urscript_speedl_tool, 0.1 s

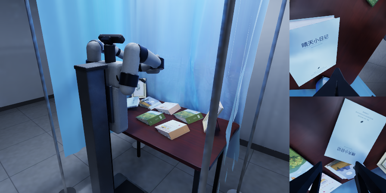R -169 436 1338, 12 97 22, -30 -18 94, 47. L -107 460 1412, -13 90 -42, -14 -44 -89, 0. Camera 626, 0 34 94, 100 0 0

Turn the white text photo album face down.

speedl(in_tool([-0.034, -0.072, 0.037, -0.64, 0.02, 0.02]), a=5) # right
rq_move(185) # right
speedl(in_tool([-0.086, -0.106, 0.026, 0.31, 0.03, -0.09]), a=5) # left
rq_move(255) # left
